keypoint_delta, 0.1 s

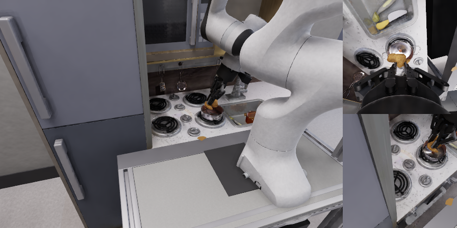R 163 421 719, -38 92 1, -8 -2 -100, 21. Camera 588, 0 57 82, 100 0 0

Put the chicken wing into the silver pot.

R500503496502501479505502521
